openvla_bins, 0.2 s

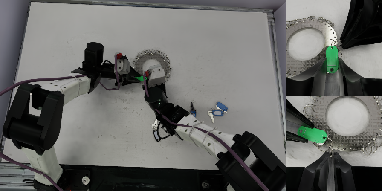R 29 -41 767, -23 -68 70, 97 -24 8, 6. L -22 -73 757, 97 9 21, -4 97 -25, 21. Camera 767, 1 -22 -97

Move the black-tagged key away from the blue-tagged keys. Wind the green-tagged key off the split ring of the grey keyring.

128 128 128 147 123 128 0 128 127 129 128 127 129 0
